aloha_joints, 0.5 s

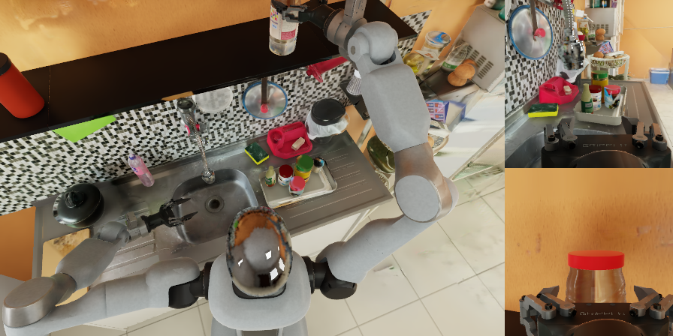R joints -82 -66 64 62 147 -25 -20, 635 -114 836, 82 57 0, 57 -82 0, 100. L joints 31 28 46 -120 -81 -32 48, 320 242 209, 46 -86 -21, -88 -47 0, 66. Camera -177 11 1243, 54 -1 -84, -5 -100 -2
[0.546, 0.485, 0.796, -2.096, -1.414, -0.565, 0.838, 0.65, -1.430, -1.154, 1.119, 1.084, 2.570, -0.432, -0.348, 0.98]

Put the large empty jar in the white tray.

[0.546, 0.485, 0.796, -2.096, -1.414, -0.565, 0.838, 0.65, -1.460, -1.156, 1.148, 1.065, 2.560, -0.427, -0.338, 0.59]
